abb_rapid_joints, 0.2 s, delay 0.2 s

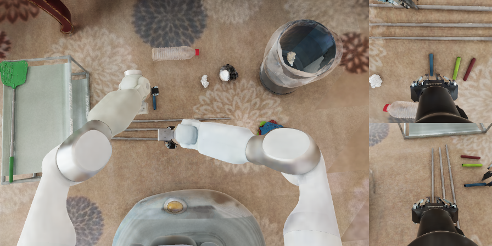R joints 1 78 -93 63 53 -18 -14, 387 41 20, 2 36 -93, 100 -5 0, 21. L joints -4 -90 114 -21 19 -32 13, 605 90 22, 21 -9 -97, -3 99 -10, 24. Camera 309 -32 1063, 14 -2 -99, -4 -100 1
T_ROB_R: MoveAbsJ [1.1,77.7,-92.8,62.8,52.9,-17.8,-13.6], vmax, fine, tool0;
T_ROB_R: g_MoveTo 21.2;
T_ROB_L: MoveAbsJ [-4.0,-90.0,113.7,-21.3,18.8,-32.4,12.9], vmax, fine, tool0;
T_ROB_L: g_MoveTo 24.2;

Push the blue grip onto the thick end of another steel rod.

T_ROB_R: MoveAbsJ [-0.9,77.9,-91.2,60.8,51.2,-17.4,-13.8], vmax, fine, tool0;
T_ROB_R: g_MoveTo 0.0;
T_ROB_L: MoveAbsJ [0.0,-91.5,107.7,-14.1,25.2,-35.4,12.2], vmax, fine, tool0;
T_ROB_L: g_MoveTo 0.0;
